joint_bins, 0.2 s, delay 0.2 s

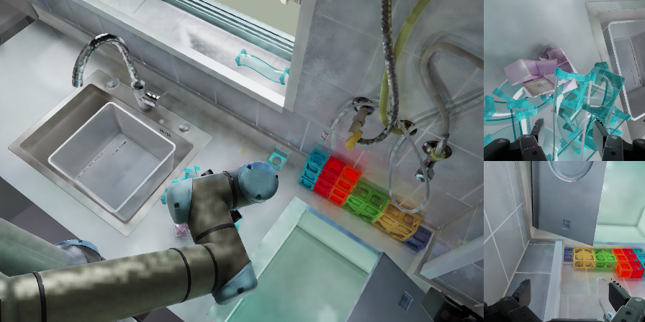R joints 44 -126 109 -96 -71 -42, 377 -285 628, 48 -3 -87, 1 100 -3, 88. L joints 56 -92 127 -111 -69 -19, 408 214 297, 0 44 -90, 29 86 42, 58. Camera 166 -47 1156, 39 27 -88, 56 -83 0

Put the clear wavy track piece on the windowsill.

128 128 128 128 128 128 255 128 129 129 126 128 128 168
